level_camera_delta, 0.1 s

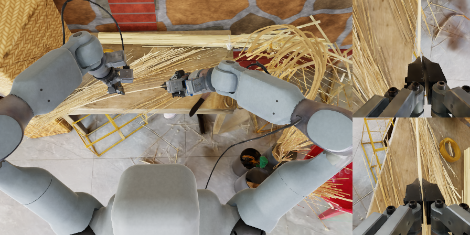R -56 965 491, -69 68 26, -20 -53 83, 4. L -202 980 469, 19 98 3, 13 0 -99, 3. Camera 1572, -1 93 35, 100 1 0

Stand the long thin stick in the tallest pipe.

R525483481501500488496 L528498481501500488497
